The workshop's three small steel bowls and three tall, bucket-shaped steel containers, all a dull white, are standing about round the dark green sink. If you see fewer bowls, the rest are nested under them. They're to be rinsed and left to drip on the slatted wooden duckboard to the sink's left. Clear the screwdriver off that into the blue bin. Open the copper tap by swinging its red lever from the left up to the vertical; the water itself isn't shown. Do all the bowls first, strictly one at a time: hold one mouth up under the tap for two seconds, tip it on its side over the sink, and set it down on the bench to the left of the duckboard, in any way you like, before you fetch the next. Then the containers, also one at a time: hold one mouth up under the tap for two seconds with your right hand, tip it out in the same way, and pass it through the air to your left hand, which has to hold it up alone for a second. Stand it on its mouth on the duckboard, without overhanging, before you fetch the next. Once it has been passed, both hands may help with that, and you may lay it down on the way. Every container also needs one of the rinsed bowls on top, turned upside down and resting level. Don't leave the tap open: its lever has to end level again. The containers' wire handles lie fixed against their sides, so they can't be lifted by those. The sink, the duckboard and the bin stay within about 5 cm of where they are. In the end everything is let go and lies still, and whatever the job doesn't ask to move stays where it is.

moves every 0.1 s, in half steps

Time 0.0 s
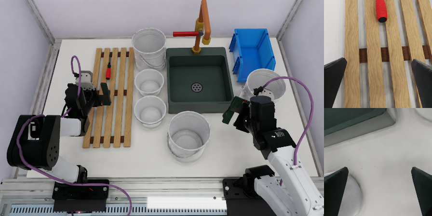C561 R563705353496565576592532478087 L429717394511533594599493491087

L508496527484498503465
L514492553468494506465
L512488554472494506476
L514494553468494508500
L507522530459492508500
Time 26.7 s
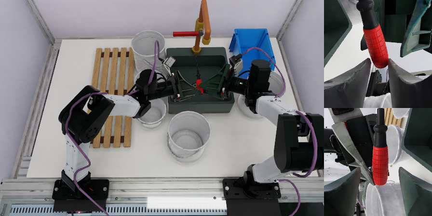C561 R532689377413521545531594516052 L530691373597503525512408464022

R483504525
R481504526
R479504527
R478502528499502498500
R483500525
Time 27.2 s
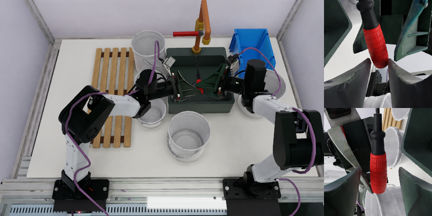C561 R529690378413522545531594515052 L530691373597503525512408464022

R489498523
R491498519
R493498519
R493498519
R494500516
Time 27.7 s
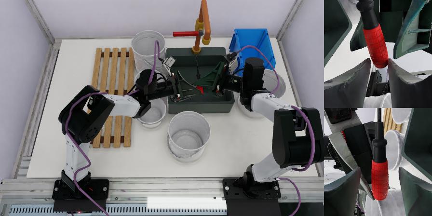C561 R528690381414522545531594515052 L530691373597503525512408464022

R497500508
hold
hold
hold
R500500500500500500460
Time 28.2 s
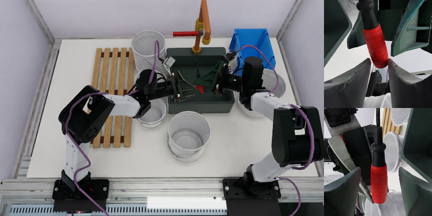C561 R528690381414522546532594514047 L530691373597503525512408464022

R500500500500500500460
R500500500500500500460
R499498498500498500480
R499500498500498500480
R499500498500498500480
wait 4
L490500498501500502540
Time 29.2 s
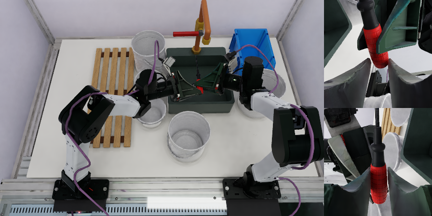C561 R528690382414522546532594515021 L530691374597503525512408464023

L480500496501500502540
R504500500499500498490 L453498489502500504540
R509500500500502496490 L427492481505502502529
R527498510500504487490 L407468484515504504525
R546496518503508479490 L403444490527506505516
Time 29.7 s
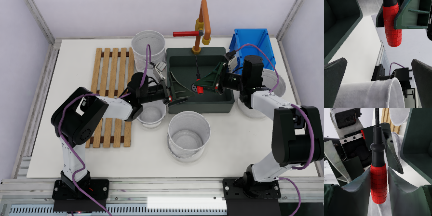C561 R528690382414525545534593514021 L520694372596507527516408466086

R546494518505508478490 L429442489528510504500
R565498525506514471490 L436452485529512511500
R577504528505516463490 L438470485528516518500
R569502525506516466490 L445488486520512519500
R577500533507516462490 L440482490525512521500
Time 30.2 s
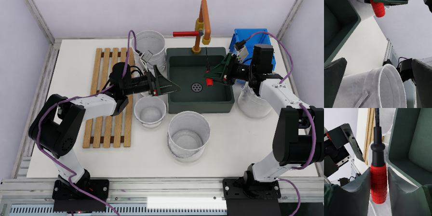C561 R538687389422535552549586516021 L508683373596506526519416449087

R579512532503516459490 L440476488528514522500
R575512529502514462490 L447478489524514520500
R582516539501514460490 L444466493528512518500
R587526541499516459490 L444460493531514519500
R580528540498514461490 L447462491528514518500
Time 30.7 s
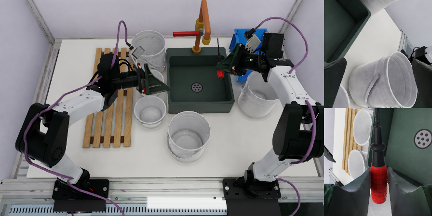C561 R548685396432546557565575516021 L499681374596513524525426437087

R586526542499514461490 L444458493528514518500
R586522544500514458490 L442462489528514518500
R587520546501514460490 L443468487525514517500
R591518548500514458490 L440464486526514519500
R592522548500514458490 L440462486526516519500
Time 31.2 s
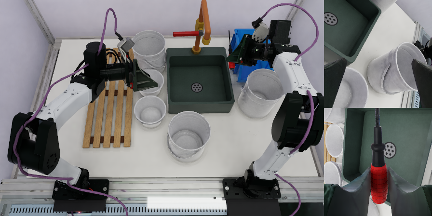C561 R562686407449558563581557513021 L488674377595519523530443423087

R591520548499514459490 L444462484525516517500
R594522547499516459490 L441462483525516517500
R597522548499516459490 L441466477525516517500
R595520544499516459490 L443464476523516516500
R601520546500516458490 L440462475525516517500
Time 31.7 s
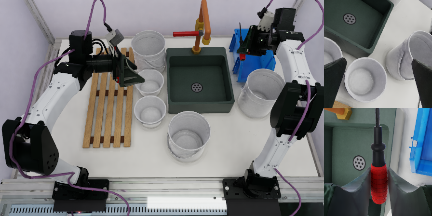C561 R575687419466566567592538509021 L477668379594526524533462414087

R602522545500516456490 L442460474525516517500
R598520541499516459490 L445462472522516514500
R603522541498516457490 L445464472522516514500
R605526537497516455490 L444468473520518515500
R596524531498516461490 L452476473514516511500
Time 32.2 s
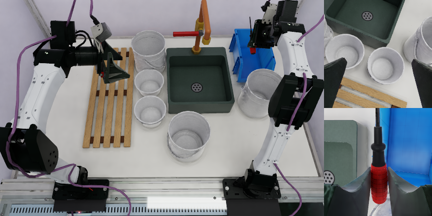C561 R588690428485570569599517504021 L466659380591532527533485407087

R587544521490514465490 L461484474510516508500
R580564516484514470490 L469494470505514506500
R564556510485510476490 L480494472501514502500
R551572501481510482490 L489492476497512499500
R540580490476508487490 L498494477494510496500
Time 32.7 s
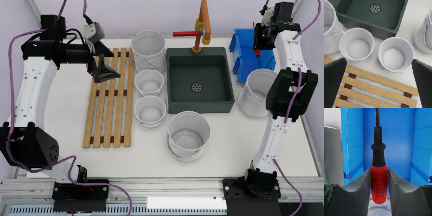C561 R596700432496576565600505500021 L460658380589536527530495405087

R535584490475506489490 L503492477492508493500
R532594492473506490490 L503492479492508493500
R527598487472506493490 L504490480492506493500
R525592486472506493490 L503490483492506493500
R525562486480504494490 L503492488495504494500
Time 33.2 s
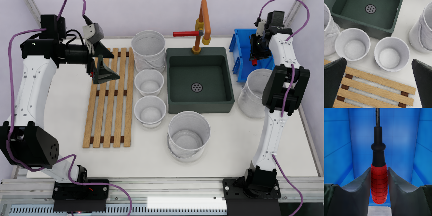C561 R598718432498586551600503498021 L460657378591535523527493404087

R523548487486504493490 L501496493496502495500
R521538488488504492490
R520538491490504493490
R520542491489504494490
R516540488489502494490
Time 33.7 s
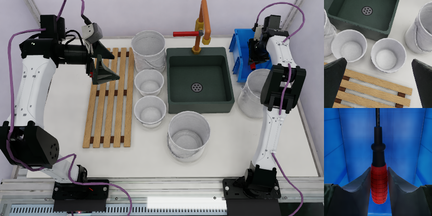C561 R599726432498589546600503498021 L460657377592534522526491404087

R517530490493502494490
R517522490495502494490
R516520492497502493490
R516526492497504493490
R516532492497504493490
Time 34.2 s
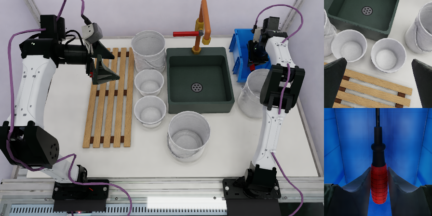C561 R599728432498589546600503498021 L460657377592534522526491404087

R516534491496504495490
R514534487494502496490
R513530485494502496490
R515528484493504494490
R516526486493504494490
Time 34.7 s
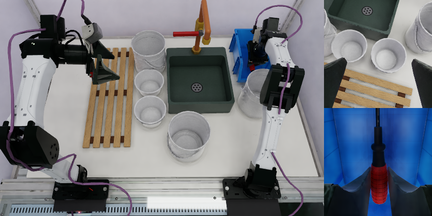C561 R599729432499589546600502498021 L460657377592534522526491404087

R515526484493504494490
R514522487494502496490
R510516489
R509506496
R506500499
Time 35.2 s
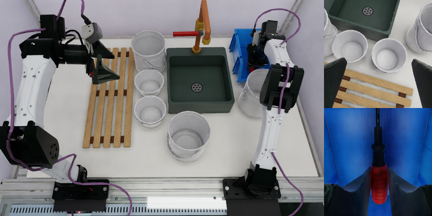C561 R600732431500590543600501497021 L460657377592534522526491404087

R503498501
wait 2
R500492500502500499517
R500486500504500500517
R500458500511500499515
R500426500517500499500
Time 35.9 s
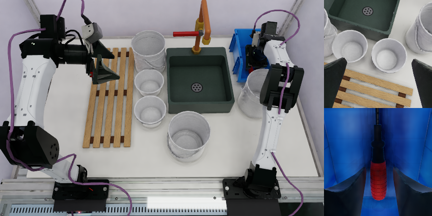C561 R600733430501590543600500498036 L460657377592534522526491404087

R501376502529500500500
R503332505537500498500
R504342514537502498500
R501328517541500499500
R496336511542500500500
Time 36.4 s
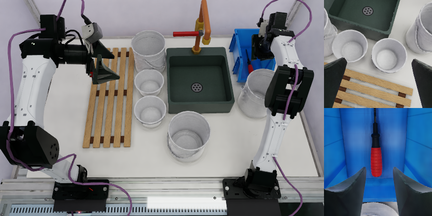C561 R601713430503582557600498497036 L460657377591534522526491404087

R481338498539496499500
R472326493543494498500
R476356500537494498500
R460354499540492495500
R441358496540488490500
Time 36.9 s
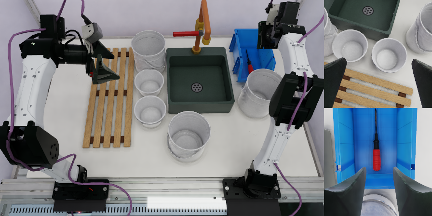C561 R599691429505570571600496498036 L460657377591534522527491404087

R419354491540486486500
R430372497534488487500
R434358500537490485500
R437358496538494482500
R430350491539496480500
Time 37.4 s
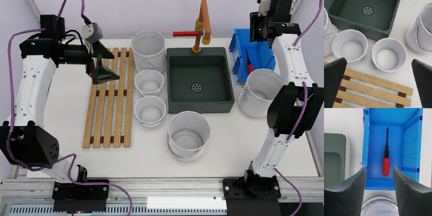C561 R586673428504558581599488504036 L460657377591534522527491404087

R409336489540494477500
R433366489534496482500
R438362489534500484500
R437358487534504482500
R419340482537504481500
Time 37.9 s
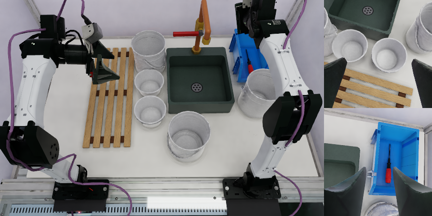C561 R571657427507546589597475506036 L460657377591534522527491404087

R429358480533502485500
R423374472526502486500
R429386465524508485500
R423392463522510485500
R411410464520506486500
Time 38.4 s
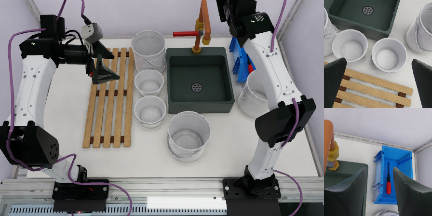C561 R552637424508530595594466503036 L460657377591534522527491404087

R417440468511508486500
R456470481504510489500
R456482481504510489500
R449486475504510489500
R428478469506508489500
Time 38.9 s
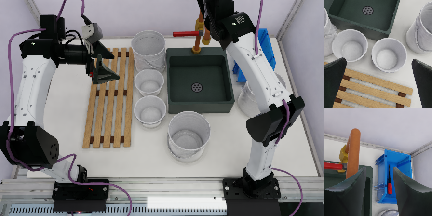C561 R539633420512526596591458500036 L460657377591534522527491404087

R438478476506506493500
R443492478506508493500
R452508478503510492500
R443514476505510491500
R430536482506508493500
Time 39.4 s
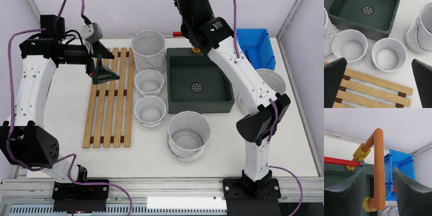C561 R527634417515525596589454499036 L460657377591534522527491404087

R431554488504508494500
R443564496504510494500
R456568505505510497500
R464570508509510500500
R467572509510508502500
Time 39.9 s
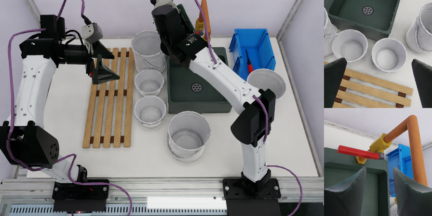C561 R516650416518526595585447498036 L460657377591534522527491404087

R475542507511508504500
R478538510511506506500
R482544513511506506500
R485564516511506504500
R488550512508504503500
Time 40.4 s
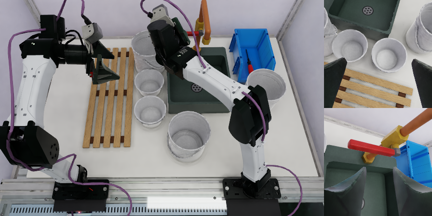C561 R513665418521524595584446495036 L460657377591534522527491404087

R490552516511504504500
R494552520511504504500
R497560523511506506500
R499550522509506505500
R500544520508504503500
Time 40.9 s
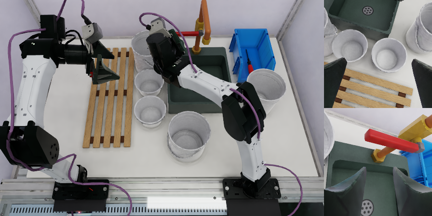C561 R512677421521522595584445494036 L460657377591534522527491404087

R506532517509506505500
R508524518509506505500
R510524517509506505500
R509524516505504502500
R510520511505504502500
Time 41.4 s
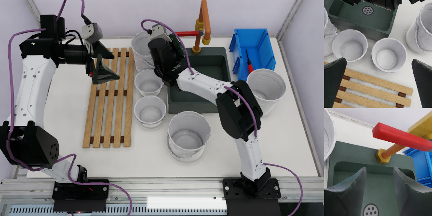C561 R512685423522520595584446492036 L460657377591534522527491404087

R507516510505504502500
R504514509505504502500
R504516509
R507518510
R510514507
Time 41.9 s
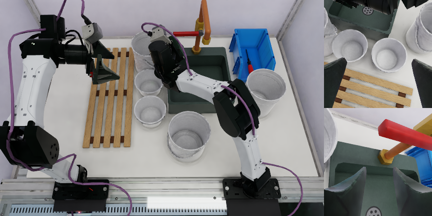C561 R512688425522519596584446491036 L460657377591534522527491404087

R509508505
R506502504
R505500502
R505502502
R505502502
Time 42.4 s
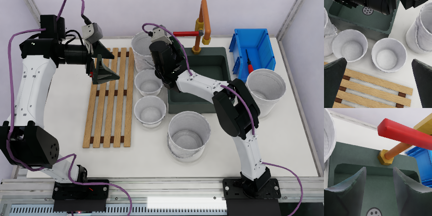C561 R513688425523518596584447490036 L460657377591534522527491404087

R504502500
R504502500
R502502499
hold
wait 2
R505508524
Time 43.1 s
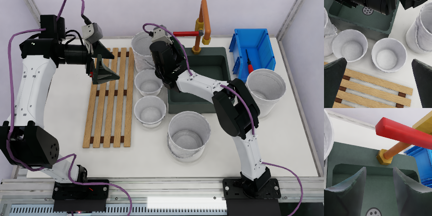C561 R513688425524518595584446489036 L460657377591534522527491404087

R512516550
R514516564500502500500
R511500572
R497462550506498504500
R483436530507496501500
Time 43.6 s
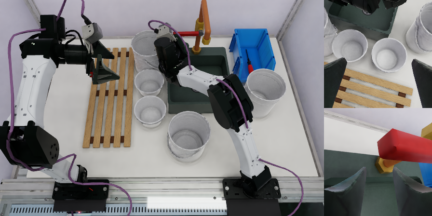C561 R519695435529519594582445486036 L460657377591534522527491404087

R474424514508498494500
R471424509508500488500
R477432502505504482500
R477424502507504481500
R479408503510502484500
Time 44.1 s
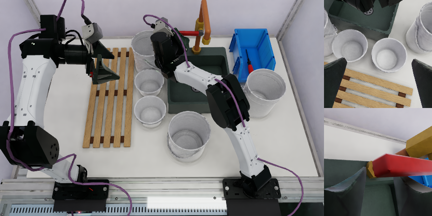C561 R519689436537516592575436481036 L460657377591534522527491404087

R483396506513502485500
R490390507516500486500
R494388507516502488500
R502392508517502485500
R507388510520504486500
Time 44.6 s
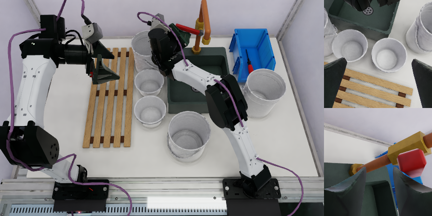C561 R520682436542510590564426479036 L460657377591534522527491404087

R516390510522506485500
R521392508522508485500
R529400506520510486500
R535408504519512489500
R539418504517512490500
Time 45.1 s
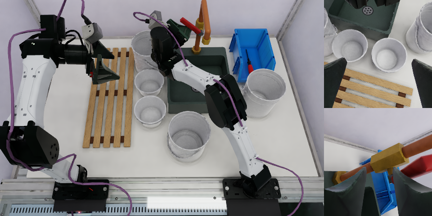C561 R521676437544502590554419476036 L460657377591534522527491404087

R537424503515512495500
R542424500516512497500
R546428499515514500500
R550430499515514500500
R552436498514516498500
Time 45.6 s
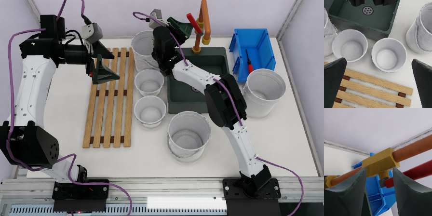C561 R523673438545498589549417473035 L460657377591534522527491404087

R554440497512516497500
R548446495511514499500
R542454496509512500500
R537458494510512502500
R535460495508512503500
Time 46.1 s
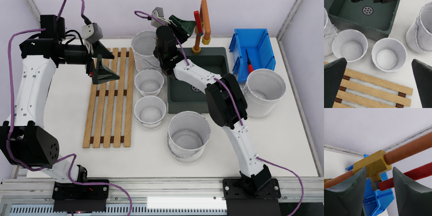C561 R525670438546494588546417470035 L460657377591534522527491404087

R535460495508510503500
R533462496506510504500
R532464494507510506500
R528468494506508504500
R521470493506506504500
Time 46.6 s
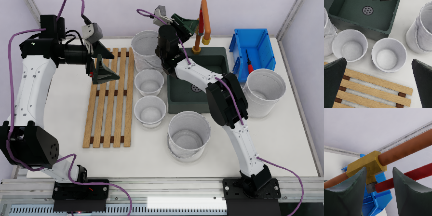C561 R528669438548493587545417468035 L460657377591534522527491404087

R514472491504504505500
R506476493
R505476491
R506476493
R506478493
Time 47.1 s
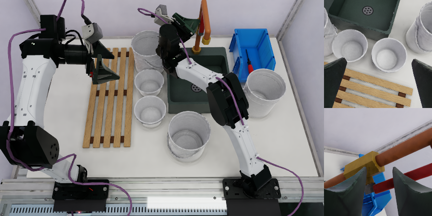C561 R529668438549493587545417467035 L460657377591534522527491404087

R505478491
R506480493
R506482493
R506486493
R506488493
R506488493
R504488494
R504488494
R504488494
R504488494
R506488493
R506488493
R506488493
R481490478
R456492461
